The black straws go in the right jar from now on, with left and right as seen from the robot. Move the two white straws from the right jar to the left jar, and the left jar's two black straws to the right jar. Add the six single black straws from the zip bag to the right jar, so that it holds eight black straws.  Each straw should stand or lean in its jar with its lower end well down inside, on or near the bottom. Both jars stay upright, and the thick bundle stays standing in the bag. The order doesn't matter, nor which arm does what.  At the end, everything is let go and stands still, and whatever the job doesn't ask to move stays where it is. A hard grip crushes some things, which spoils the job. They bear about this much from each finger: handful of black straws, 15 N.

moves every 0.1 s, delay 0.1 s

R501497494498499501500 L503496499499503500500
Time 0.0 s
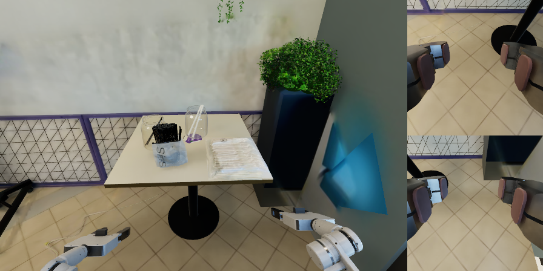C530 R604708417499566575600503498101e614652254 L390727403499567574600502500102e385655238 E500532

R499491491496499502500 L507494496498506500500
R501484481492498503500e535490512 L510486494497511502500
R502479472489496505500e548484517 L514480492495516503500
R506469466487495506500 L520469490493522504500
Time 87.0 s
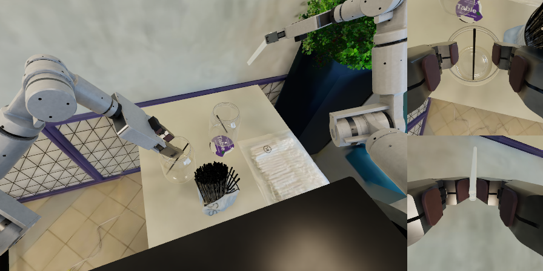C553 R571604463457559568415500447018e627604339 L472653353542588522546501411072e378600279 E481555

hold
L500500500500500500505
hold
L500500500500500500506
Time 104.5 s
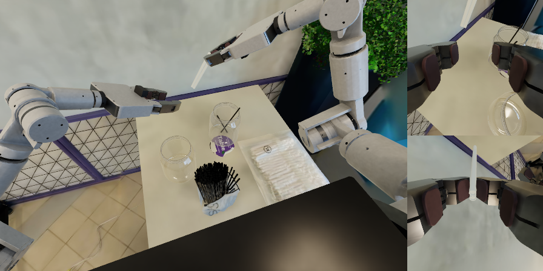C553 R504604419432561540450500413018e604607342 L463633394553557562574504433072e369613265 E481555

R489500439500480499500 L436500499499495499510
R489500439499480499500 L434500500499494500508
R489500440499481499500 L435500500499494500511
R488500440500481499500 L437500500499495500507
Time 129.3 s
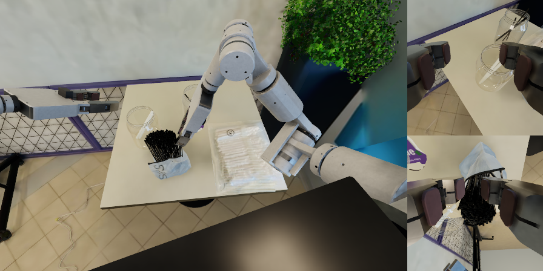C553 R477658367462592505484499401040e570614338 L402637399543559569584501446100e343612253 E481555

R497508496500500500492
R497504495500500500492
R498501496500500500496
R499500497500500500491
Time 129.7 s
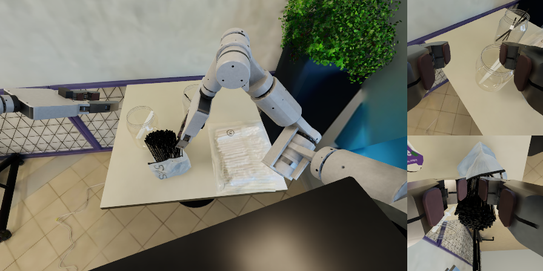C553 R476661366463593505484499401026e571616337 L402637399543559569584501446100e343612253 E481555

R500499498500500500496e504497504
R500499499500500500493e504496504
R501500501
R500499500
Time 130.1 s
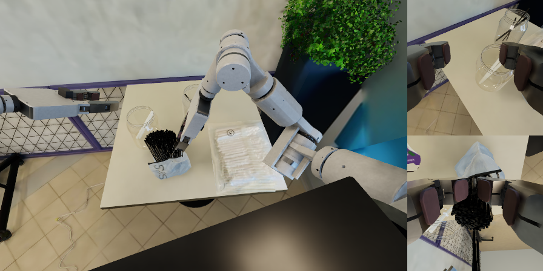C553 R476662365463593505484498401017e572616337 L402637399543559569584501446100e343612253 E481555

hold
hold
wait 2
R500497501
R500495501
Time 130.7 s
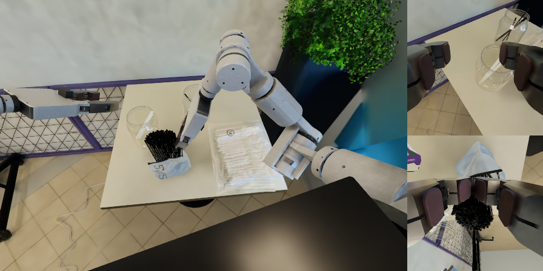C553 R476661365463593505484499401016e572615337 L402637399543559569584501446100e343612253 E481555

R502487501499499501500
R505480501498499503500
R509468503498500506500
R513460504497500508500
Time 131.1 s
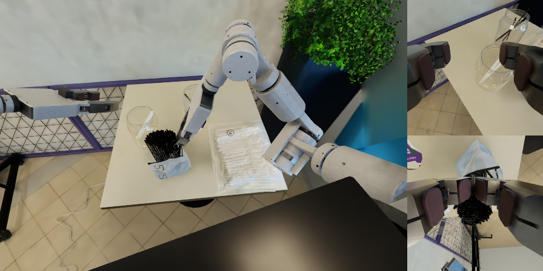C553 R477655365460592503485496401016e573614339 L402637399543559569584501446100e343612253 E481555

R520457507496500512500
R526457509495501515500
R534461512495502516500
R538464512495502516500
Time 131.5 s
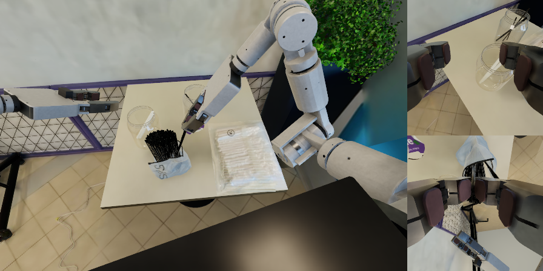C553 R486637368444582498486487402017e582614342 L402637399543559569584501446100e343612253 E481555

R543467514497505514500
R546469516499509512500
R538474523502513507500
R529478530504515502500
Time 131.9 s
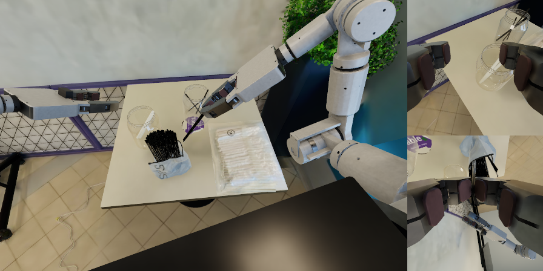C553 R503623374429570501480482404016e596618341 L402637399543559569584501446100e343612253 E481555

R515484540505516499500
R505488550505517498500
R497493556505517498500
R493495560505516497500
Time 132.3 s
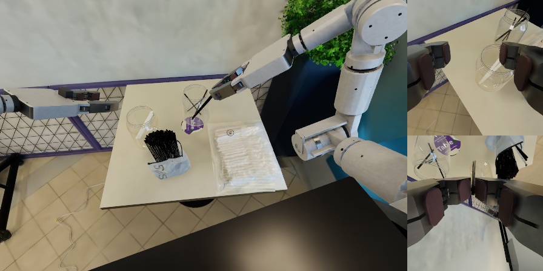C553 R509618393433570523457488411017e599616343 L402637399543559569584501446100e343612253 E481555

R492497559505515497500
R491496559505515497500
R493497550504513498500
R493497540503510498500
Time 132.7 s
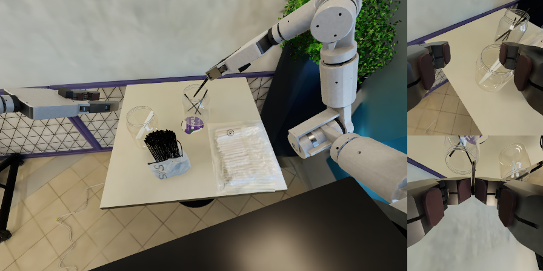C553 R506616418443570543437496423017e594612345 L402637399543559569584501446100e343612253 E481555

R495499526502507498500
R497499516501504499500e488498500
R498499507e491501499
hold
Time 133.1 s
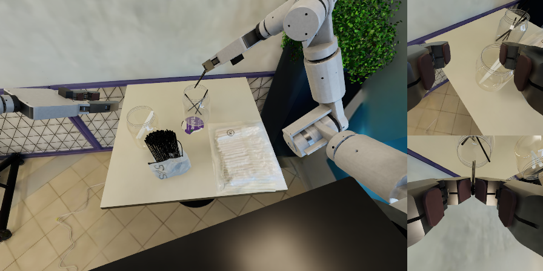C553 R504616428449570550430499429017e590610346 L402637399543559569584501446100e343612253 E481555

hold
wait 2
R499505501
R497510503499500499500
R493523508497500497500
